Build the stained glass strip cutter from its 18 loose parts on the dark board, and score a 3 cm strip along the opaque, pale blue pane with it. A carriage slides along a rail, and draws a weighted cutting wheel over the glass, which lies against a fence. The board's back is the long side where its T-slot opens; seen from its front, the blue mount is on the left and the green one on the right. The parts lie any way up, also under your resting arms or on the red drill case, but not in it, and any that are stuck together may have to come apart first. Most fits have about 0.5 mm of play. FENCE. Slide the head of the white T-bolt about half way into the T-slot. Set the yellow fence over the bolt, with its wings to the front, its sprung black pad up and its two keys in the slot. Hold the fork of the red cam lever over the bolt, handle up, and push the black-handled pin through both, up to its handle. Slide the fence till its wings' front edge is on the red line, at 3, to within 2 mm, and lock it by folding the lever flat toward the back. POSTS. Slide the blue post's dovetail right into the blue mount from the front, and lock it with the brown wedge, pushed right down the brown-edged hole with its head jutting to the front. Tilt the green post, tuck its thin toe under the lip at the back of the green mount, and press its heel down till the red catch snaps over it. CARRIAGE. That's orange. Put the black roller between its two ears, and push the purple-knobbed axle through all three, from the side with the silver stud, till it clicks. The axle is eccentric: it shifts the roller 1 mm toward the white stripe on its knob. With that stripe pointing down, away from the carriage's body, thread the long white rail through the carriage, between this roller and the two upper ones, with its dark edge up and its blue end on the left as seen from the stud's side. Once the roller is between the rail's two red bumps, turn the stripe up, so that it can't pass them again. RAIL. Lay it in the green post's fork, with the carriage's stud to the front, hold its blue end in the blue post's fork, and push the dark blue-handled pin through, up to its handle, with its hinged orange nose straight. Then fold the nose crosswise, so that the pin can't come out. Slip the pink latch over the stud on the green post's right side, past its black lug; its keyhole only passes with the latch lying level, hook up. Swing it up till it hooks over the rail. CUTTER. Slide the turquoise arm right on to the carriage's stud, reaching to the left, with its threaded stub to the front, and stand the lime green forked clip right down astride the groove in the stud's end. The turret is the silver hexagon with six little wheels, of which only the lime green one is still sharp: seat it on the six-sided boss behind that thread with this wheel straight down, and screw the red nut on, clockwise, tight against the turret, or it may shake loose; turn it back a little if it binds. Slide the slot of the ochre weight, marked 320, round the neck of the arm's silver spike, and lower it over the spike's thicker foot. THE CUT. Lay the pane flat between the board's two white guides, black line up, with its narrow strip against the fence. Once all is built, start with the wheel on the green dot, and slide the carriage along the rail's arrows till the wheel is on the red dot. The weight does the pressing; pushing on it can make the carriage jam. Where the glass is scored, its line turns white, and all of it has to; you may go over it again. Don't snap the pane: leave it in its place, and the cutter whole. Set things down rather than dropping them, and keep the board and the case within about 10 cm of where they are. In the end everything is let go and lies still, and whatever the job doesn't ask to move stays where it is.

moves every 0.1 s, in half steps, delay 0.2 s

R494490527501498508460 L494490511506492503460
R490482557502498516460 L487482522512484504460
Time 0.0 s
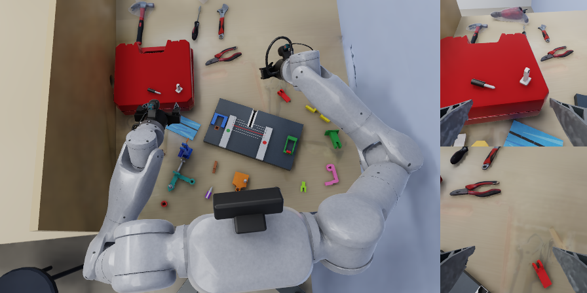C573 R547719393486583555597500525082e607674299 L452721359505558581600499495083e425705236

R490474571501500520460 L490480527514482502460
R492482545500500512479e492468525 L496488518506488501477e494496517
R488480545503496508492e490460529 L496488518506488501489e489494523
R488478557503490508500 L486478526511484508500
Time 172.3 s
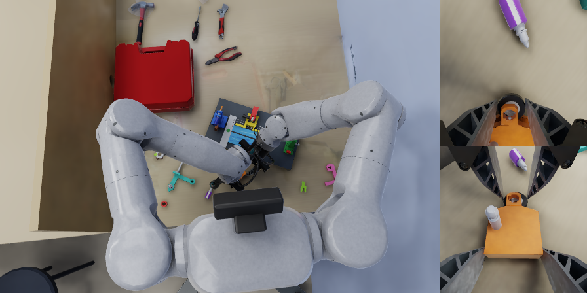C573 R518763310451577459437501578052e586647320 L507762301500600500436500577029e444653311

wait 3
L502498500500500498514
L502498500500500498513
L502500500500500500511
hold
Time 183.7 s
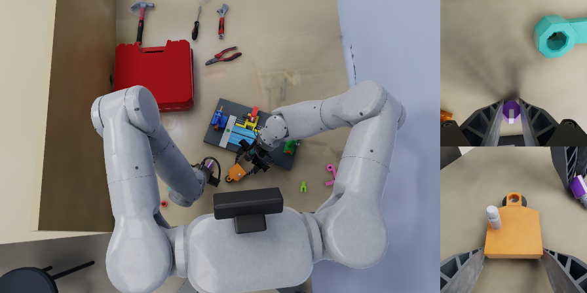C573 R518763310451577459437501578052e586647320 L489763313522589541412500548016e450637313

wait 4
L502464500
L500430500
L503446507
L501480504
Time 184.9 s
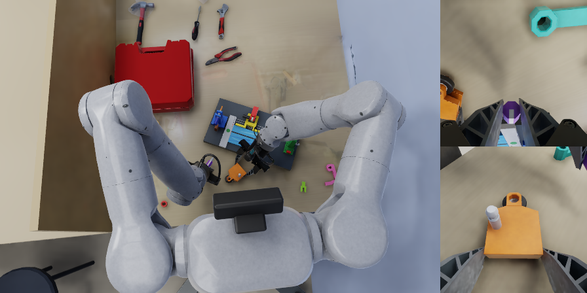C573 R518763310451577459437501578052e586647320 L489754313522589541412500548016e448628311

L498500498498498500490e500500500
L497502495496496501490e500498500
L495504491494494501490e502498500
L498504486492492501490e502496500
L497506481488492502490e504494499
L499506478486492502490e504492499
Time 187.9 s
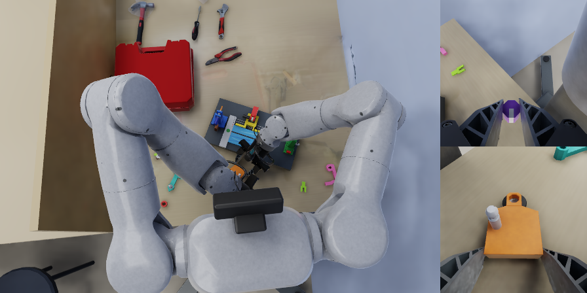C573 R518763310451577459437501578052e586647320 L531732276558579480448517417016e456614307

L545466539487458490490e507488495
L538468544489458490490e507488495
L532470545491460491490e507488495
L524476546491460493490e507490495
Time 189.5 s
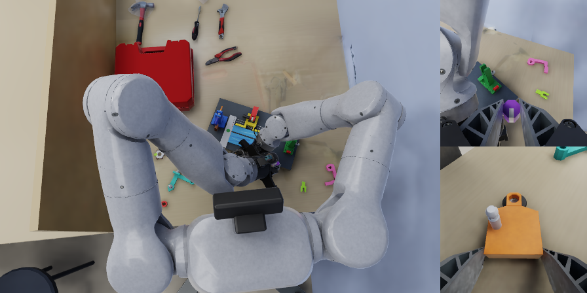C573 R518763310451577459437501578052e586647320 L545716306567568530543498410016e459608304

hold
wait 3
L483524490500514498490
L469546479501528496490
L463548489500520500490
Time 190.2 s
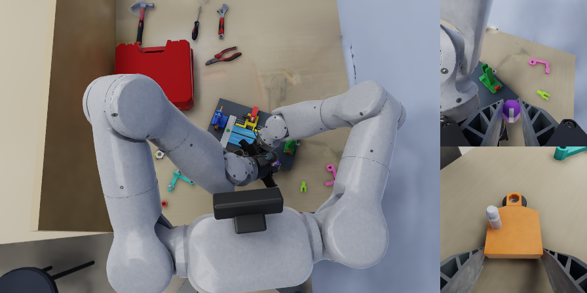C573 R518763310451577459437501578052e586647320 L545717305569567527539497408016e459608304

L463546491500516502490
L458552482500522500490
L452556483500520500490
L447556490500508502490
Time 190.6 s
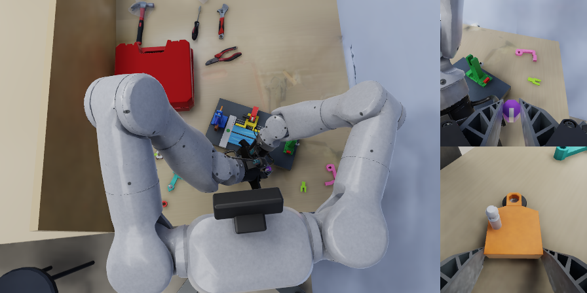C573 R518763310451577459437501578052e586647320 L539725302573566517525498403016e459612306

L442554496
L440554494
L460536496
L455530504498486502490
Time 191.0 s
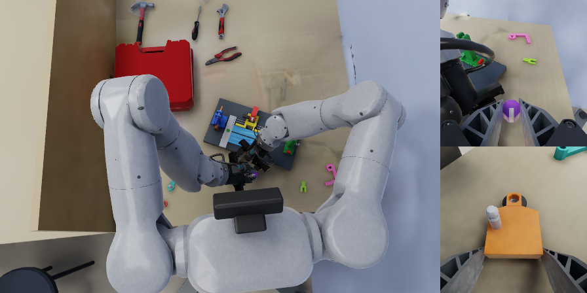C573 R518763310451577459437501578052e586647320 L529735300574566512518498402016e459618309

L448530511500476502490
L445534504497476504490
L466522497498486502490
L472516500498486502490
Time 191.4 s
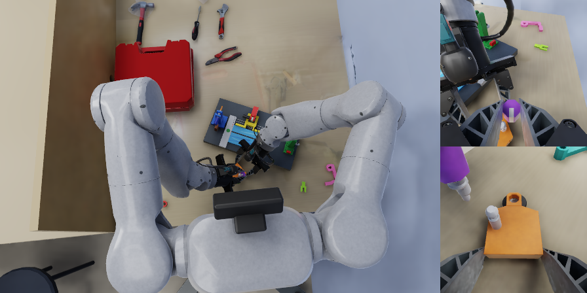C573 R518763310451577459437501578052e586647320 L519741302572567521529499404016e456624311

L471516504498484502490
L471516502498484502490e468522499
L478514501498488502490e468522499
L484510500498490500490
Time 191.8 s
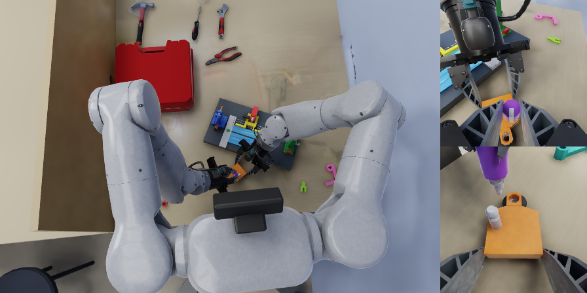C573 R518763310451577459437501578052e586647320 L514744302568567528539498408016e453628311

L486508502500492500490
L488508500500494502490
L494510499498488500490
L496514497498480500490e482536501
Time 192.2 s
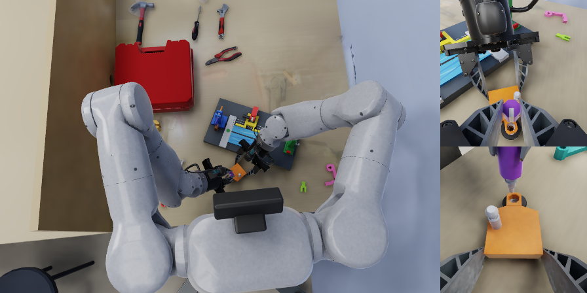C573 R518763310451577459437501578052e586647320 L511746303566568532545498411016e448631311

L499514496498476500490e480544501
L501510494498484500490
L503506494498494500490
hold
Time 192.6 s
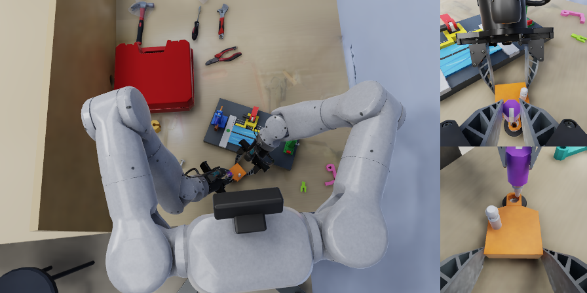C573 R518763310451577459437501578052e586647320 L509748304561568540556498417016e446636312

hold
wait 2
L498502498
L497504495502498502490
L497508495
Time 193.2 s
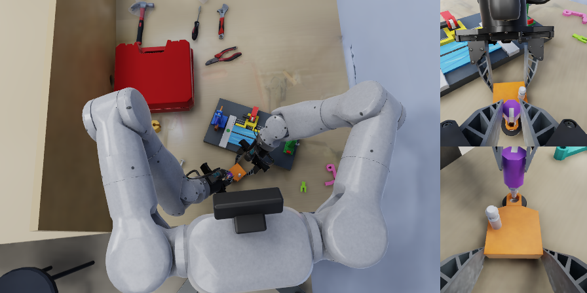C573 R518763310451577459437501578052e586647320 L510749303561568541558498418016e446638312

L501510494
L500510498500498500490
L500510500
L502510498498498500490
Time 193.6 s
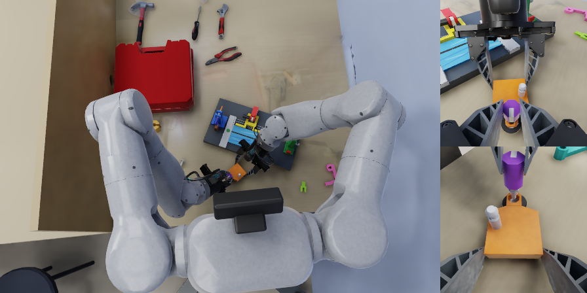C573 R518763310451577459437501578052e586647320 L509750303559569542559499419016e446640312

L502508500e490514499
L500508498500498500490e488516498
L500508500
L500508498
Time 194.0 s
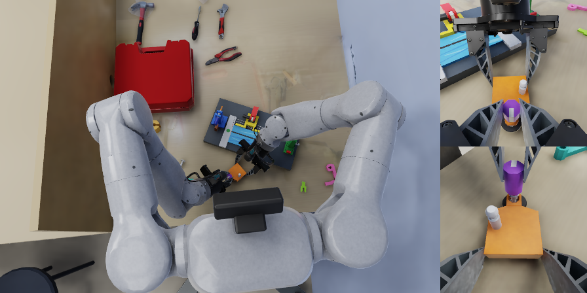C573 R518763310451577459437501578052e586647320 L509752303558569543560499420016e446642312

L500508500500498500490
L500508500
L502508500500498498490
L500510500
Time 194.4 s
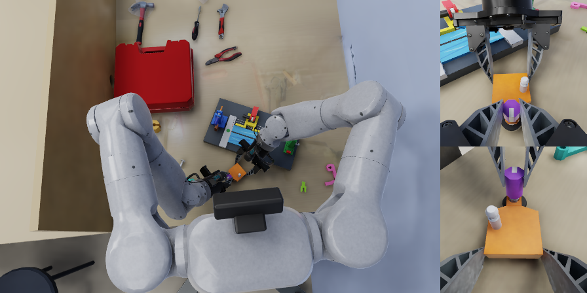C573 R518763310451577459437501578052e586647320 L509754303558569543561499421016e445645312

L500510500500498500490
L496508499
L494506499500498502490
L492508499
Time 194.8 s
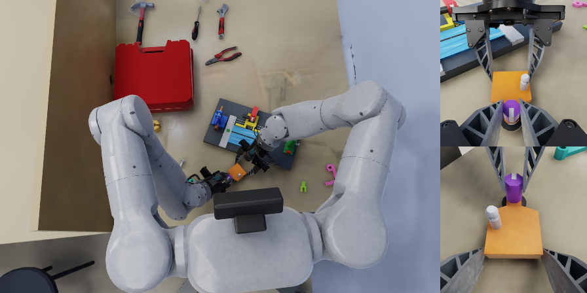C573 R518763310451577459437501578052e586647320 L509755303558569544562499421016e445647312

L490510499499498504490
L490510499
L490508499
L490508497
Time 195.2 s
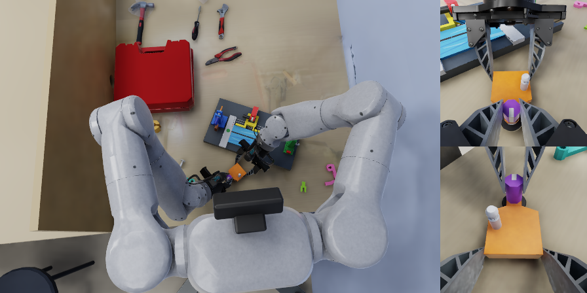C573 R518763310451577459437501578052e586647320 L509755303558568545563498422016e445647312

L490508497
L490508499
L490508499
L490508497
L490508497
L490508499
L490508499
L490508497
L490508497
L490508499
L494504499
L500500500
L500500500499500504516
L498500500500502502516
L498500500500500502513
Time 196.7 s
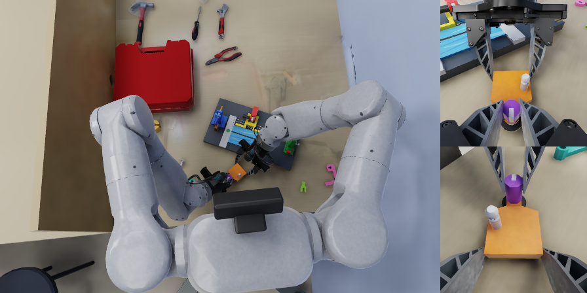C573 R518763310451577459437501578052e586647320 L509756303556570545563499422017e445647312

hold
hold
hold
hold
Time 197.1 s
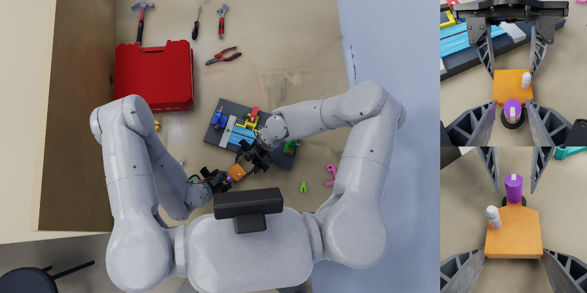C573 R518763310451577459437501578052e586647320 L509756303555570545563500422031e445646312

L491488491
L482474483
L474470482
L472472482
R509474511504496499490 L467484493503508507509
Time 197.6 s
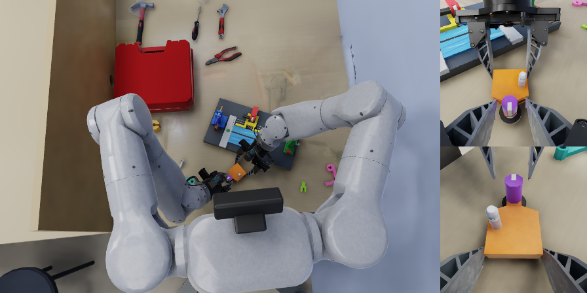C573 R518763310451577459437501578052e586646320 L507752300556570544562500422031e445644312

R517446521507492495490 L463494503504518513509
R518438527509490495490 L466498511506520515505
R525446538511488493490 L466498511508520515500
R534454547514484490490 L466498509508520515500
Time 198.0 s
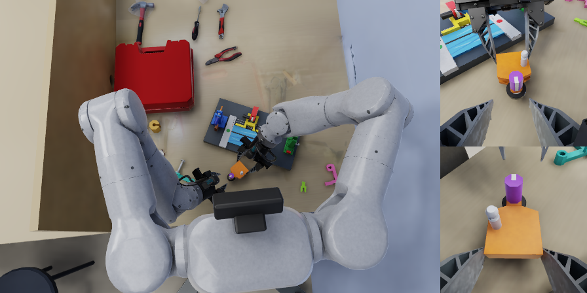C573 R520757312454579459434500575052e587641319 L501749299556572541556504417038e444637311

R535456551516484490490 L464498509508520515500
R535456549516482490490 L466498509508520515500
R535454549516482490490 L464500509508520517500
R533456549516482490490 L466500509508520515500
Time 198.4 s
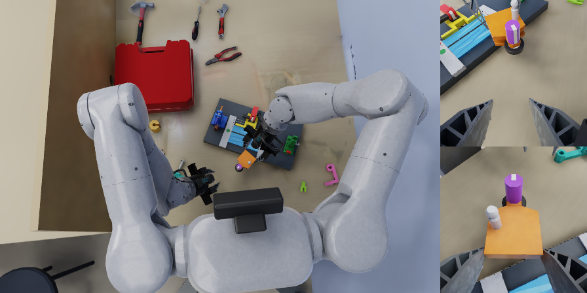C573 R527748320464585462426499567052e588631317 L495749301554576537542514410039e447630311

R535456551516482490490 L466500509508520515500
R537456552516482490490 L462500511508520517500
R535456551518482490490 L464500511506520515500
R535456549518482490490 L466500513508518515500
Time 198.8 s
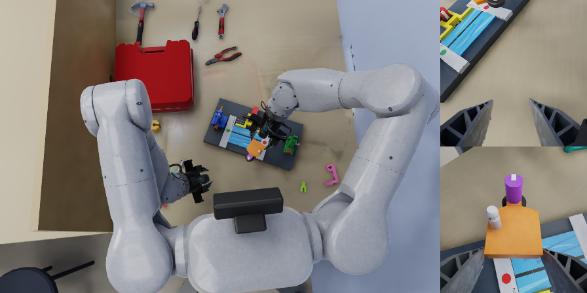C573 R534739329475591466417498556052e587623315 L489749302551579533526522406039e451624310

R537456550516482488490 L464500513508520517500
R535456551516484488490 L466500509508520515500
R535456551516484490490 L464500513508520515500
R537454552516482490490 L464502511508520515500
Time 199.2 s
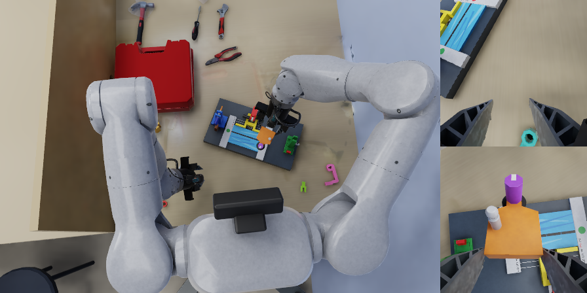C573 R542731339486596474411499545052e587616313 L483749303547583530510529405039e455620309

R537456550516482490490 L464500513508520515500
R520474529509490493490 L458500512509522520500
R507490511 L452500513511528522500
L451500515511530522500
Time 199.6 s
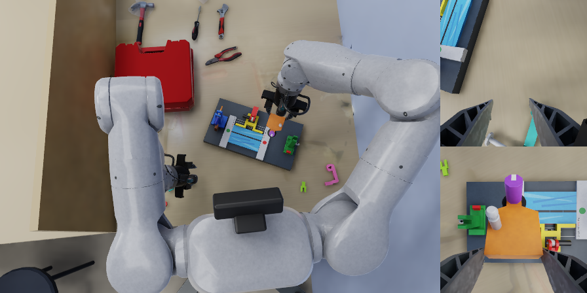C573 R548723348495598483406501534052e587612310 L476749305542586528492534406039e460618309

L449502517511528524500
L449500517511528524500
L449500515511530522500e510496497
L449500517511530522500e504498499
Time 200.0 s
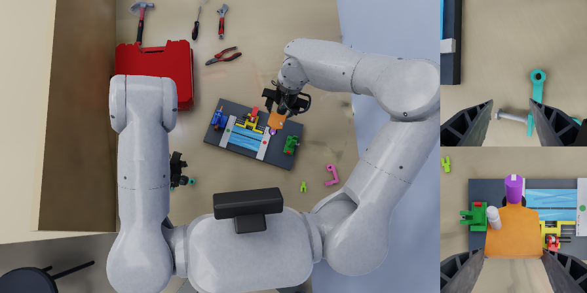C573 R549722348496598483406501533052e587611310 L467749307534590526467537413039e465616308

L449500517511528522500
L449502515511528522500
L450502513509530523500
L450504511509530523500e496504501
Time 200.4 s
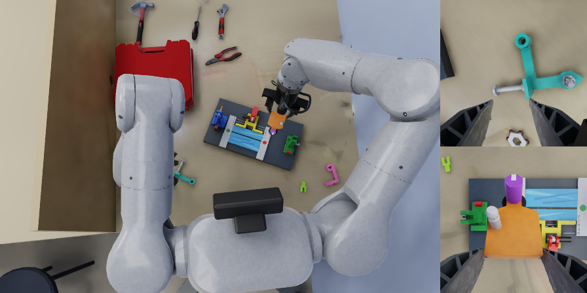C573 R549722349496598483406502533052e587611310 L457749310525593527443537426039e468616308

L452504513511530522500e486504502
L452504513511526520500
L450506511509528521500
L450508511509530523500
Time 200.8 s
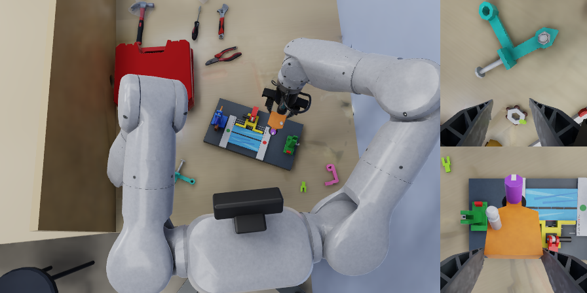C573 R549722349496598483406502533052e587611310 L447749313516594529423531444039e468618309

L450508511509530521500e491520509
L452512509509530521500e480522509
L450514513511526522500
L454518508507526519500
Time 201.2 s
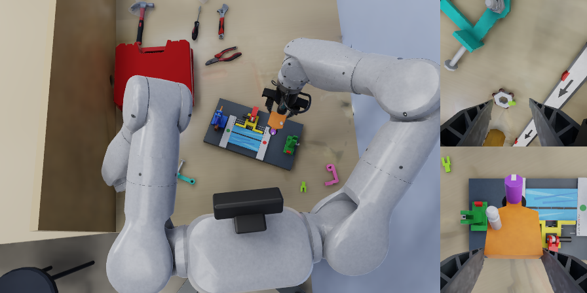C573 R549722349496598483406502533052e587611310 L438751316508594533408520465039e469623311

L461518505506522517500
L467514505506518515500
L482508501503510508500e485510504
L486508502501508506500e482504501
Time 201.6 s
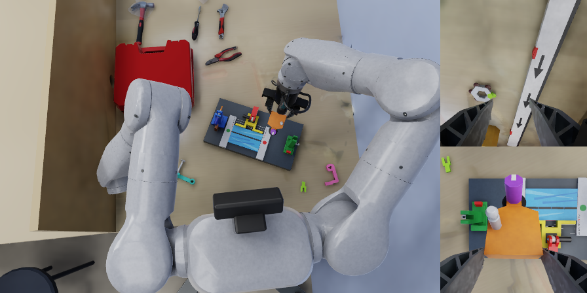C573 R549722349496598483406502533052e587611310 L429754318502592539402508484039e467629312

L487506506503508505500
L485508504503508507500
L484508502503508507500
L486506502501508506500
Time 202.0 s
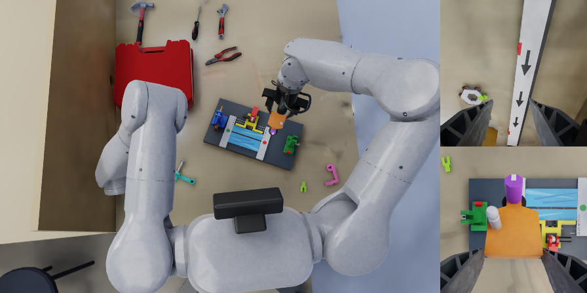C573 R549722349496598483406502533052e587611310 L427755319500592540401505490039e466631313

L486506500501508506500
L486506502503508507500
L490506501e488504500
L494502499e488498500
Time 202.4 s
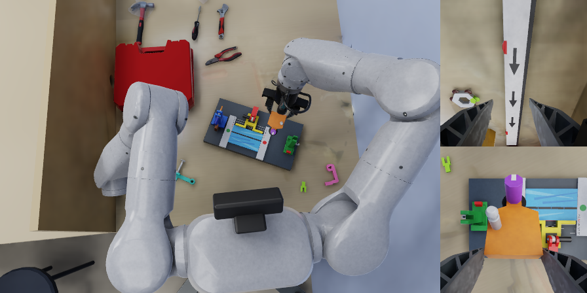C573 R549722349496598483406502533052e587611310 L424756319499591542400501496039e466634313

hold
hold
hold
hold
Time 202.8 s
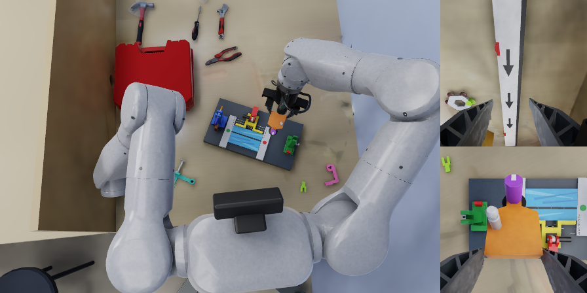C573 R549722349496598483406502533052e587611310 L423757319498591542400500497039e464635314

L499512506
L500520512
L501522510
L501514504
L500512502
L499512504
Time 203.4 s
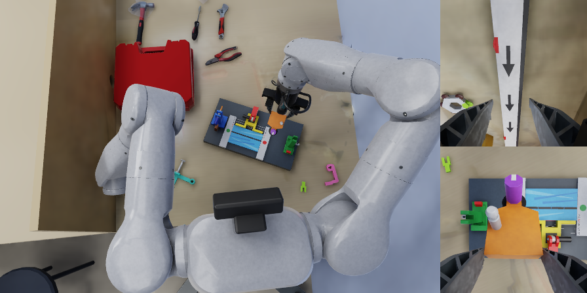C573 R549722349496598483406502533052e587611310 L423759321499591542400500497039e464637314

L499514506
L499514506
L499514504
L499512504
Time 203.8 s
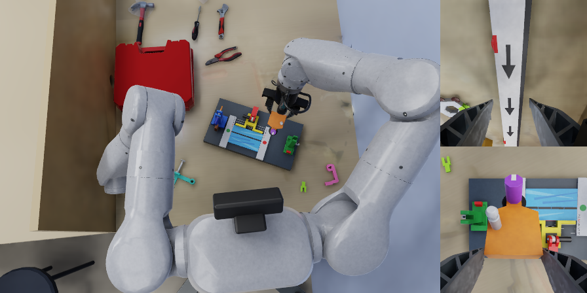C573 R549722349496598483406502533052e587611310 L423762322499591542400500497039e464638314

L500506500500500500461
L500502500500500500461
L500502498500500500474
L500502498500500500474
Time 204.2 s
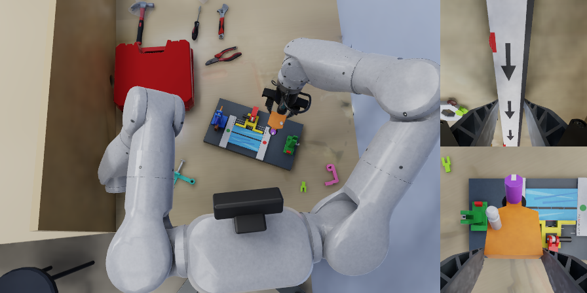C573 R549722349496598483406502533052e587611310 L423763323499591542400500497026e464639314

L500502498500500500474
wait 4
L500486498
L500472498
L498442502
L495418503
L508402513500510500490
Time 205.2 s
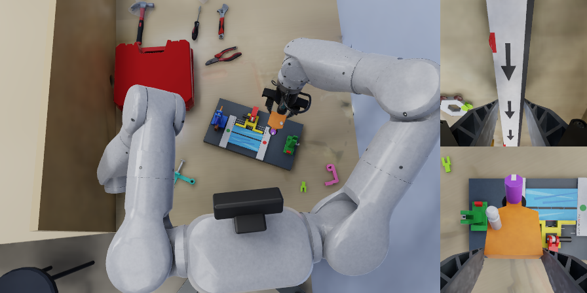C573 R549722349496598483406502533052e587611310 L424760322499591542400500497026e465636314

L525394522498520500490
L530390529498526500490
L530390529498526500490e537402453
L532392531500528500490e528402445
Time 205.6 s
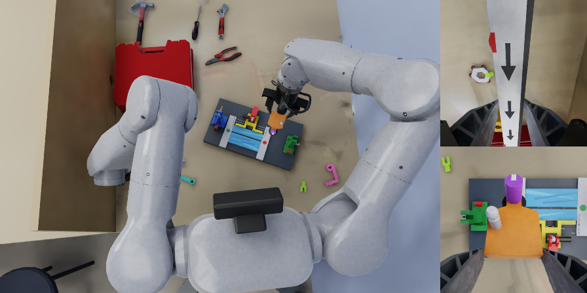C573 R549722349496598483406502533052e587611310 L428741324505592539400503507026e472621309

L539392538504530499490
L544410534502534498490
L544424534504536501490e523446451
L546446535506536503490e506452458
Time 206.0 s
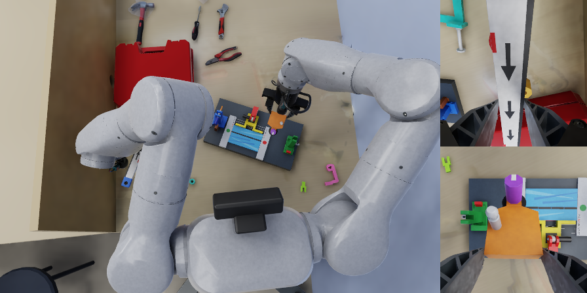C573 R549722349496598483406502533052e587611310 L437722328515592535404505529026e480605300

L549460537508536501490
L550476533506536501490
L548488531506536501490e494484487
L550494529508538501490e483482490
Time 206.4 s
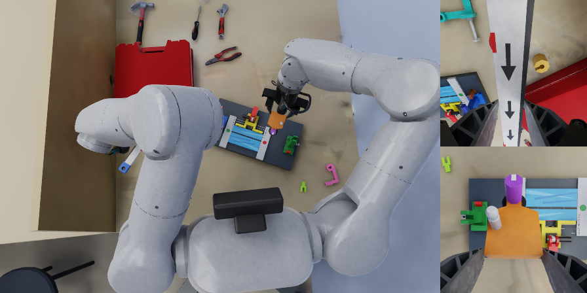C573 R549722349496598483406502533052e587611310 L447712334523592532415503553026e483598293

L552492534510536499490
L548496529510536501490
L549498527512536502490
L547500527512536502490e486492498
